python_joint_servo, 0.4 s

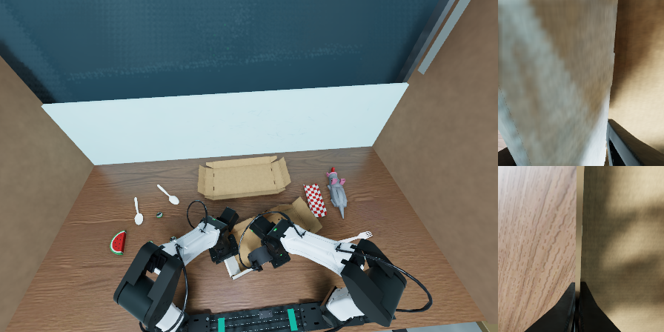R joints 43 88 50 -49 2 -69, 193 -85 53, 7 1 -100, 93 36 7, 2. L joints -33 96 52 -46 9 -50, 215 87 29, -6 -12 -99, 32 -94 9, 42. Camera -45 9 872, 65 -4 -76, -8 -100 -2
right.servo_j([0.742, 1.540, 0.879, -0.860, 0.036, -1.207])
right.gripper.move(0.002)
left.servo_j([-0.575, 1.681, 0.912, -0.795, 0.149, -0.881])
left.gripper.move(0.042)

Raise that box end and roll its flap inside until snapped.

right.servo_j([0.725, 1.627, 0.898, -0.894, 0.011, -1.206])
right.gripper.move(0.000)
left.servo_j([-0.589, 1.740, 0.904, -0.790, 0.026, -0.933])
left.gripper.move(0.024)
